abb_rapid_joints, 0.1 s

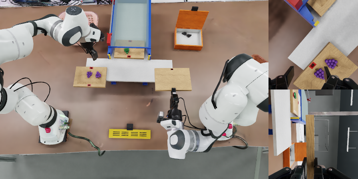R joints 81 9 41 -149 -60 73 73, 92 -215 257, 100 -5 0, 1 1 100, 17. L joints -44 -16 5 -142 0 124 14, 338 256 249, -5 0 -100, -78 -63 4, 66. Camera -304 -4 1267, 38 1 -93, -2 -100 -1
T_ROB_R: MoveAbsJ [80.7,8.9,40.8,-149.3,-59.7,72.7,72.6], vmax, fine, tool0;
T_ROB_R: g_MoveTo 16.5;
T_ROB_L: MoveAbsJ [-44.3,-16.2,4.5,-142.1,-0.3,124.2,13.5], vmax, fine, tool0;
T_ROB_L: g_MoveTo 65.6;

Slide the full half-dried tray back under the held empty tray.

T_ROB_R: g_MoveTo 0.3;
T_ROB_L: MoveAbsJ [-41.0,-27.3,5.5,-153.5,1.9,126.8,32.1], vmax, fine, tool0;
T_ROB_L: g_MoveTo 65.4;
